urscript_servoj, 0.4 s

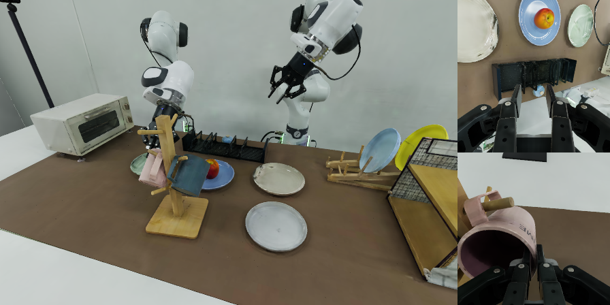R joints 44 23 -20 -103 -63 163 80, 716 -59 191, 79 -1 -62, 4 -100 7, 9. L joints 1 -28 -1 -133 -34 102 8, 408 272 309, 3 -54 -84, 4 -84 54, 34. Camera 1190 318 529, -83 -23 -51, -27 96 0
servoj([0.7621, 0.4080, -0.3532, -1.7995, -1.0909, 2.8372, 1.3954]) # right
rq_move(230) # right
servoj([0.0213, -0.4970, -0.0199, -2.3152, -0.5937, 1.7746, 0.1445]) # left
rq_move(156) # left

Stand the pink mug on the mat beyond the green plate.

servoj([0.7128, 0.3413, -0.3402, -1.8461, -1.0540, 2.8520, 1.3226]) # right
rq_move(254) # right
rq_move(157) # left
